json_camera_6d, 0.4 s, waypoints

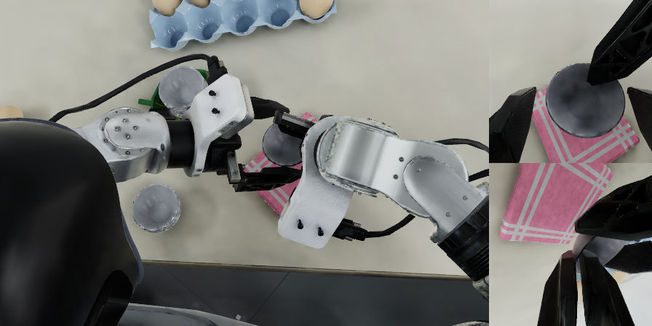R 70 -18 714, -16 -7 99, -92 -34 -17, 4. L 45 -22 720, 94 -4 34, 20 87 -45, 72. Camera 727, -24 -38 -89
{"right": {"position": [0.070, -0.018, 0.714], "rotation": [-0.349, 0.937, 0.008, -0.924, -0.343, -0.169], "gripper": 0.004}, "left": {"position": [0.045, -0.022, 0.720], "rotation": [0.276, -0.490, -0.827, 0.201, 0.871, -0.449], "gripper": 0.072}}

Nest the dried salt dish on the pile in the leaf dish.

{"right": {"position": [0.070, -0.018, 0.713], "rotation": [-0.351, 0.936, 0.007, -0.923, -0.344, -0.171], "gripper": 0.000}, "left": {"position": [0.047, -0.023, 0.717], "rotation": [0.271, -0.478, -0.836, 0.204, 0.877, -0.435], "gripper": 0.072}}
